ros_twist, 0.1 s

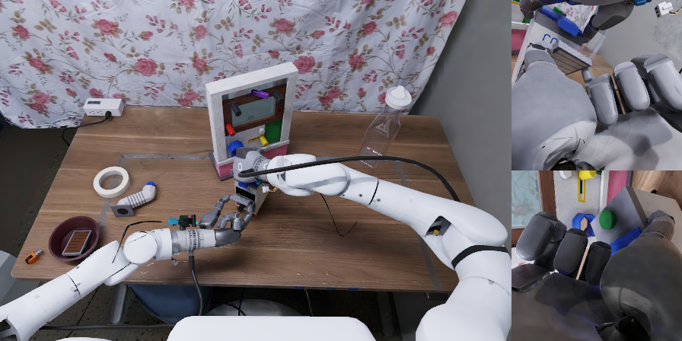R 562 8 180, 58 -30 -76, -48 -88 -1, 70, tips -48 -129 235, -47 -216 236, -13 -144 135, 8 -147 132, 29 -154 129. L 463 58 172, 89 -39 22, -36 -92 -17, 51, tips -65 136 226, -65 199 227, -25 147 126, -5 153 128, 13 161 121. Camera -9 17 968, 59 -1 -81, 1 -100 2

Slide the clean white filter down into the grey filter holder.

right_twist: {linear: {x: 0.000, y: 0.000, z: 0.000}, angular: {x: 0.00, y: 0.00, z: 0.00}}
right_gripper: {position: 0.027}
right_thumb: {thumb_x: 0.000, thumb_y: 0.000, thumb_z: 0.000}
right_index: {index_x: 0.000, index_y: 0.000, index_z: 0.000}
right_middle: {middle_x: 0.000, middle_y: 0.000, middle_z: 0.000}
right_ring: {ring_x: 0.000, ring_y: 0.000, ring_z: 0.000}
right_little: {little_x: 0.000, little_y: 0.000, little_z: 0.000}
left_twist: {linear: {x: -0.016, y: 0.008, z: -0.006}, angular: {x: -0.01, y: -0.07, z: 0.00}}
left_gripper: {position: 0.007}
left_thumb: {thumb_x: 0.000, thumb_y: 0.000, thumb_z: 0.000}
left_index: {index_x: 0.000, index_y: 0.000, index_z: 0.000}
left_middle: {middle_x: 0.000, middle_y: 0.000, middle_z: 0.000}
left_ring: {ring_x: 0.000, ring_y: 0.000, ring_z: 0.000}
left_little: {little_x: 0.000, little_y: 0.000, little_z: 0.000}
